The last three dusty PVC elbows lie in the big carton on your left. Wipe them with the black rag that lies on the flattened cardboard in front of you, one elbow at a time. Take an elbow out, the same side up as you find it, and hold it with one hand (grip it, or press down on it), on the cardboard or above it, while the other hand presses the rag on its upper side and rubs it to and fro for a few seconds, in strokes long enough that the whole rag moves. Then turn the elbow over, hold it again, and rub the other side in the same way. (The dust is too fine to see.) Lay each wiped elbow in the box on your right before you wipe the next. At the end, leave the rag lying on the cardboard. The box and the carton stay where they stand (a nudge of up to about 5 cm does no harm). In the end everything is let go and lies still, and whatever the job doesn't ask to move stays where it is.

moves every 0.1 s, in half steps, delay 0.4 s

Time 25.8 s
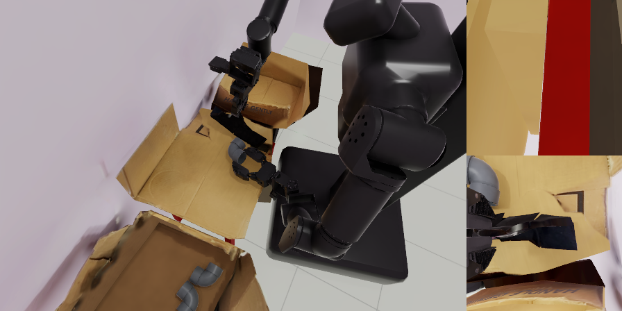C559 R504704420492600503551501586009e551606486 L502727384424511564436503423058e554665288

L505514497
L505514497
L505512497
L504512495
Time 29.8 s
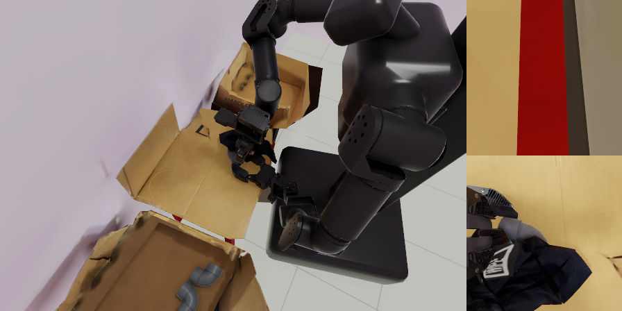C559 R508720378491599508550497587009e529624450 L502730384424511564436499423058e554666290

R477506524
R509506499504504502491
R534508479 L504498500
R548508468 L503498501
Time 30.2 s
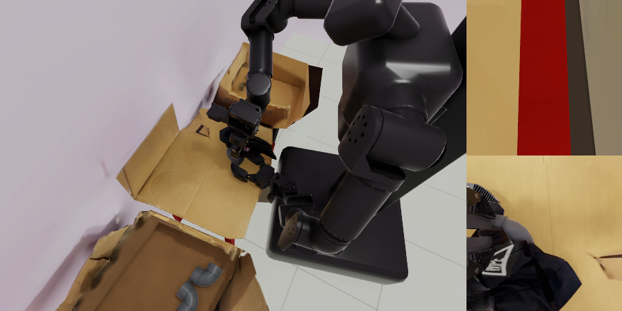C559 R502720384492599507549497587009e530623453 L501730384424511564436499423058e554666290

R556508461 L500498504
R557508462 L500498504
R524508490
R492508514
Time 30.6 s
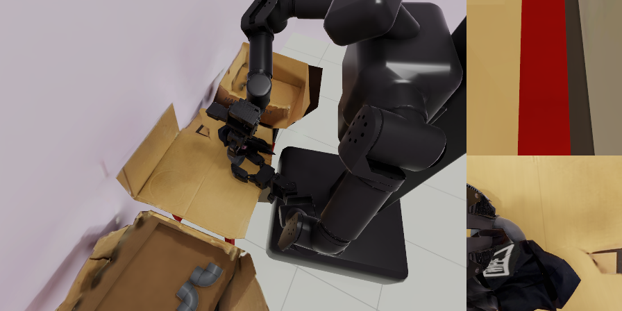C559 R503720382490599510552497586009e529623452 L502730384424511564436499423058e554666290

R469506533
R454504543
R446506553504506502491
R446506553504504502491
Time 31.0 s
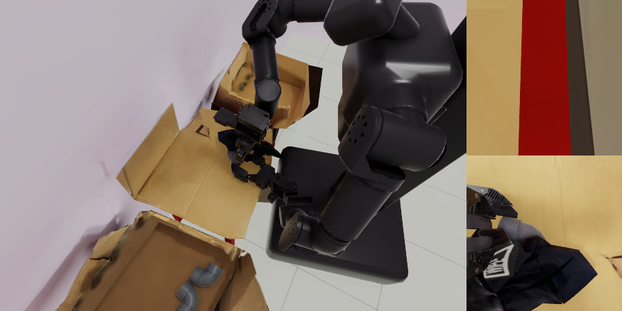C559 R508720378491599509550497587009e529625450 L502730384424511564436499423058e554666290

R478508525504504502491
R507508500505506504491 L504500500
R534508479 L504500500
R549510465
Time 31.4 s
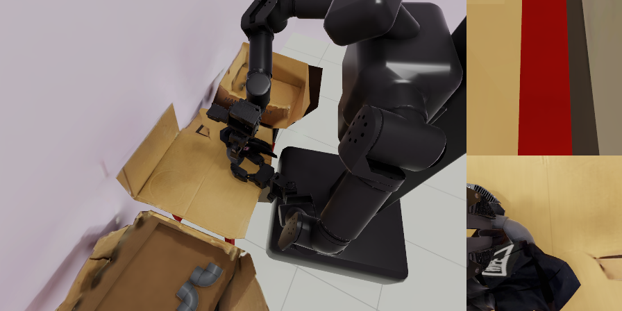C559 R502720384493599507548497588009e530622453 L501730384423511563436499423058e554666290

R556508458
R561510457497496495491
R524508490
R493508519 L496500500
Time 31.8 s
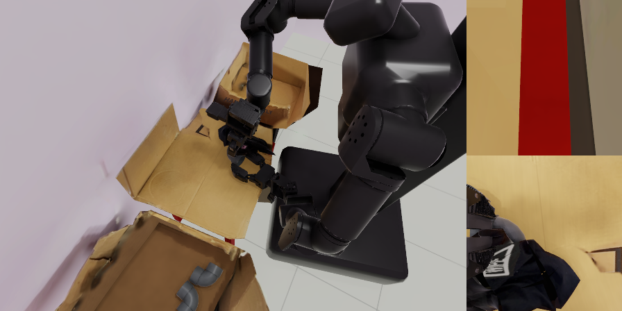C559 R502720383489599511552496585009e529623452 L502730384424511564436499423058e554666290

R470506535 L494500499
R458506545 L496500498
R448508553506506501492 L502500496
R448508553506504501492 L502500496
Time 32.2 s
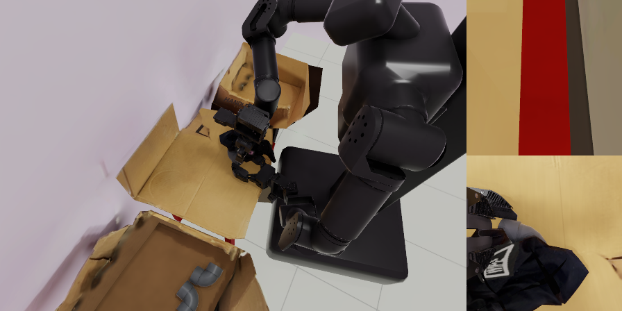C559 R508720378491599507549498587009e529624450 L502730385424511564436499424058e554666290

R478508525504504502492 L503500498
R507508503505506504492 L505500497
R533510482 L506500499
R549510469 L506500499
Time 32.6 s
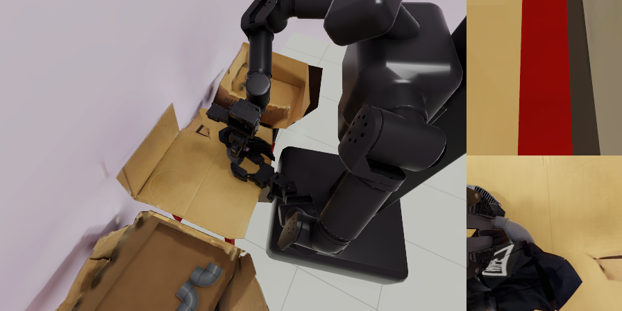C559 R502720383492599507548497588009e530622453 L501730385424511564436499423058e554666290

R541510475
R528510487
R515508498
R513508499
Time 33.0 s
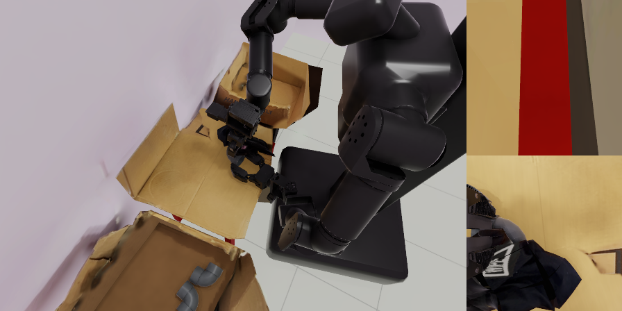C559 R503720382489599510552497585009e529623452 L501730384424511564436499423058e554666290

R513508499
R513508499
R513508499
R513508499
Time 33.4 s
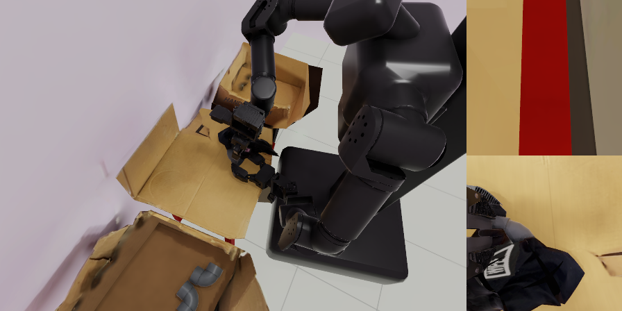C559 R505720381490599510551497586009e529624451 L502730384424511564436499423058e554666290

R513508499
R513508499
R513508499
R513508499
R513508499
R513508499
R513508499
R513508499
R513508499
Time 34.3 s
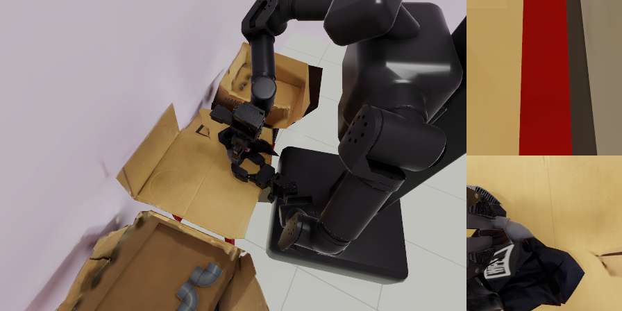C559 R505720381490599510551497586009e529624451 L502730384424511564436499423058e554666290

R513508499
R513508499
R513508499
R513508499
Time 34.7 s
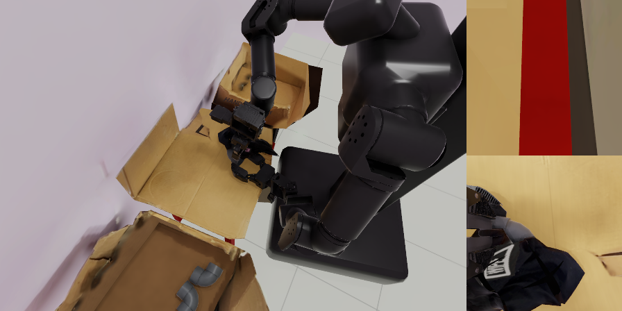C559 R505720381490599510551497586009e529624451 L502730384424511564436499423058e554666290

R513508499
R517490520496500498491
R522472543
R522470581493502500492 L500504496
R518476604489502505492 L505514492
R494488619493502504491 L510516494
R473492616 L508514495
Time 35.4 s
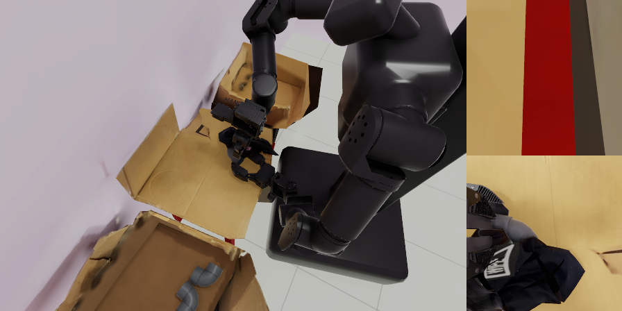C559 R507718385491599508551498586009e533622458 L501728385424509564436500424058e554666290

R435494611 L507510496
R412498609 L503506498
R401498602e519488519 L502504499500500500514
R402498596e511498510
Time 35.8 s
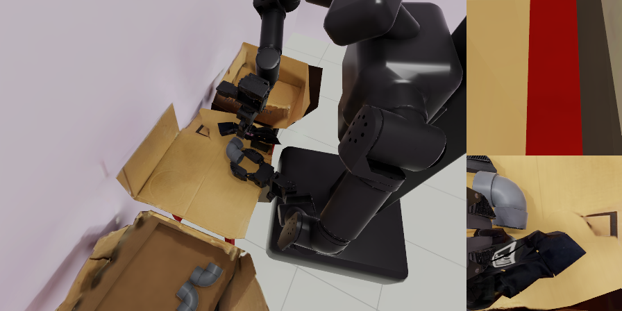C559 R508715407490599502552503586009e542615476 L501729385424510564436499423058e554666290

R424512540 L501498502500500500520
R444524490 L501500502500500500514
R468538437 L517486485500500500509
R477544422 L533474470
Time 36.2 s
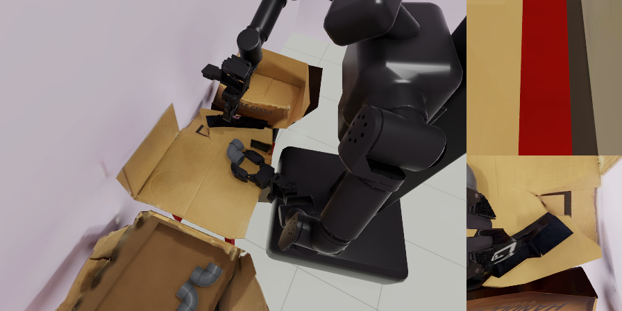C559 R491715427490599502551503586009e546611481 L502730384424510564436499423065e554666290

R483550421 L526464458508498483500
R486556433e476554442 L505456455519498467500
R486558447e485554446 L467440447534496446500
R491560451 L441430443544494427500
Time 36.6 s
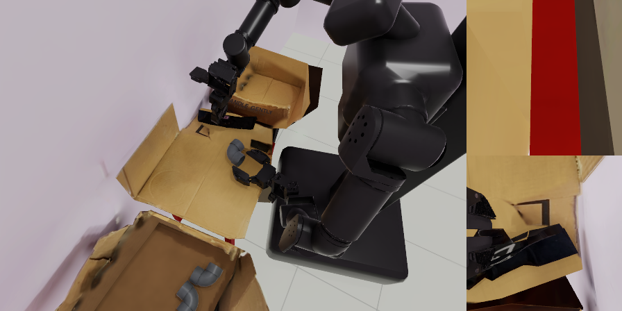C559 R483721418489599503552503585009e540616473 L504727382423510564436499423080e553663285

R490534473500500500514 L427424444548486425500
R494510494500500500507 L432430448547482428500
R494498506500502500505 L460454471530488458500
R497498502500500500515 L457458473528478461500
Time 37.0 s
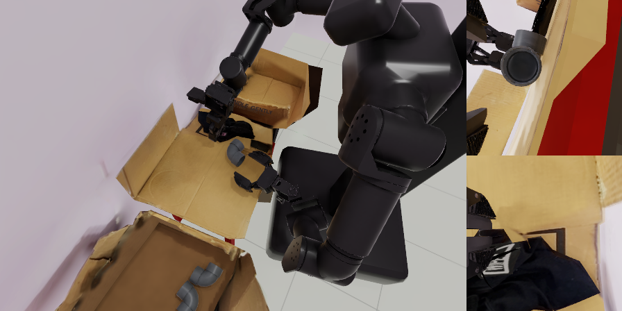C559 R481731407489599503552503586009e536624464 L502719373428522565442532425080e552654271

R497496502501500502515 L449462468540464444500
R506468494501500502523 L433450464547454440500
R515438486501500502516 L436452465545450439500
R523428469498502501522 L437450467545450439500
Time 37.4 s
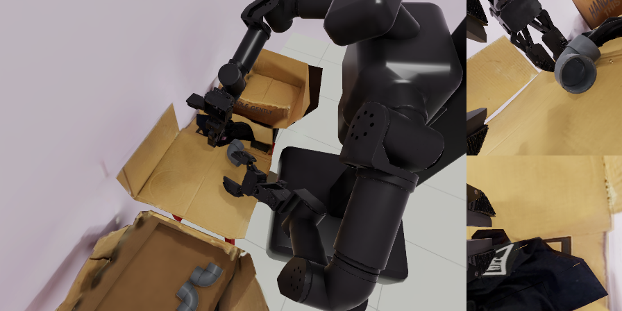C559 R480734404490599502552503585017e535626460 L491708364432535565474571435080e547639257

R532436461497504502515e512498519 L436450469543452445500
R522464475498502501510e509506511 L455462481526470467500
R538476462497504502513 L456464475525466468500
R556474451498510504510 L456472459536452452500
